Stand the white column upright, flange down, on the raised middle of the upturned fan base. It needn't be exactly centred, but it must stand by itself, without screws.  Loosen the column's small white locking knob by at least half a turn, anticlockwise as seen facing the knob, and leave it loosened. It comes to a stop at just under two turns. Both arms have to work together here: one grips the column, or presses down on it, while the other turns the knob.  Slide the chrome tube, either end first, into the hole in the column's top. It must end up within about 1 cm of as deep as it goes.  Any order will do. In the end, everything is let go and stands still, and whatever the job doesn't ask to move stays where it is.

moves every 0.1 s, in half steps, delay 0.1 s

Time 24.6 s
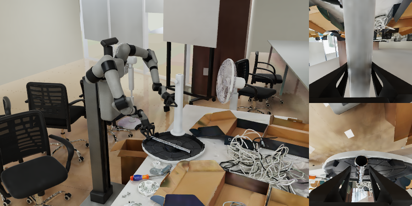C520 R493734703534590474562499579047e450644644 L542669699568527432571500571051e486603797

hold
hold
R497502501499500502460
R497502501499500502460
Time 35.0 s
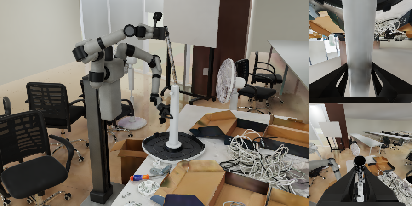C520 R518548665564513576577500436021e402568626 L534683680568524431571500570051e497609773

R500518496 L496512505
R499514491 L496512505
R498514488 L496512505
R496512488 L496512505
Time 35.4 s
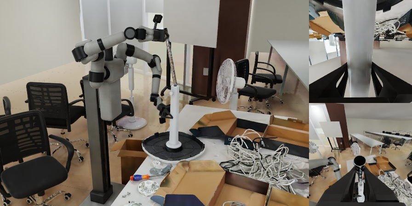C520 R517551665563513576577500436021e402569626 L534683680568524431571500570051e497609773

R493514486 L496512505
R493512486 L495512507
R491512484 L496512505
R494512487 L496512505
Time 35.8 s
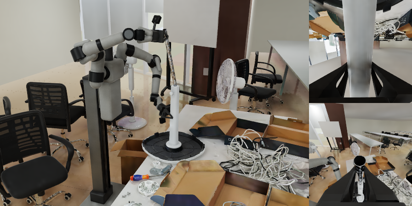C520 R516552663564512576576500435021e400569626 L534683680568524431571500570051e497609773

R494510489 L496512505
R491510486 L495512507
R493512486 L495512507
R496510490 L495512507
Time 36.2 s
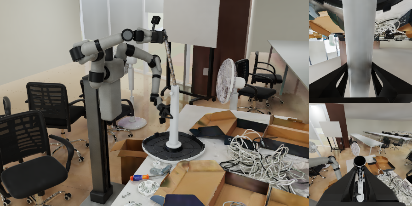C520 R515552662564512576577500436021e398569626 L534683680568524431571500570051e497609773

R498508493 L495512507
R500508494 L496512505
R500508494 L496512505
R500508494 L496512505
R500508494 L495512507
R500508494 L496512505
R500508496 L496512505
R500504496 L496512505
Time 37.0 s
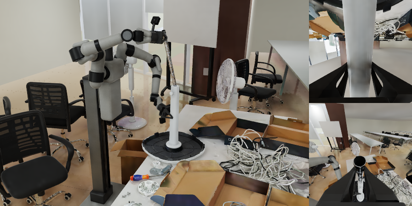C520 R515553662564512576577500436021e398569626 L534683680568524431571500570051e497609773

R500502496 L496512505
R500502496 L496512505
R500502496 L496512505
R500502496 L496512505
R500502496 L496512505
L496512505
L496512505
R513498511493500506490 L496512505
R524496527484500513490 L496512505
R538492550481498516490 L496512505
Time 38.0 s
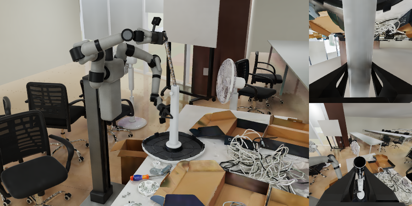C520 R516554661564517575576501435021e400569626 L534683680568524431571500570051e497609773

R548494564481498514490 L496512505
R535496548488498508490 L496512505
R534502550488498508490 L496512505
R543506556487500512490 L496512505
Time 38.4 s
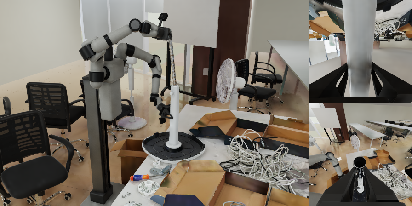C520 R523552670561531573577501436021e413567627 L534683680568524431571501570051e497609773

R535508548487500510490 L496512505
R533516547489498506490 L495512507
R535520546490500509490 L496512505
R530538544488500508490 L496512505
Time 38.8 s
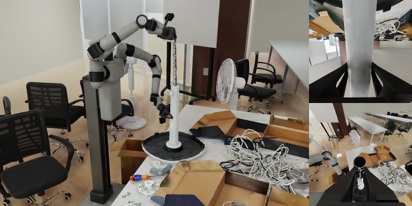C520 R530555676558540570576502435021e422565630 L534683680568524431571501570051e497609773

R521552539491498505490 L496512505
R509560521 L495512507
R503564514 L495512507
R500552504 L496512505
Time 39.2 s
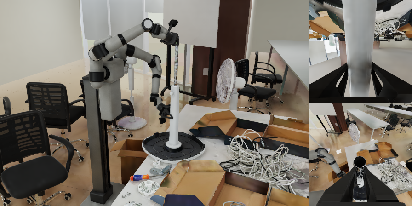C520 R534567682556547568577501436021e427566631 L534683680568524431571501570051e497609773

R499548504 L496512505
R497556507 L495512507
R500548506 L495512507
R501552503 L496512505
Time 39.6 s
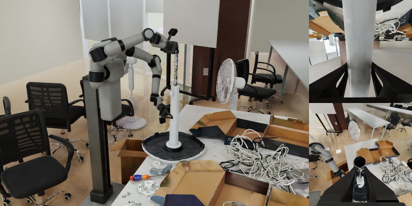C520 R533579682556547568577501436021e425570627 L534683680568524431571501570051e497609773

R500558506 L494512504
R499550508 L495512507
R500552504 L495512507
R497558507 L495512507
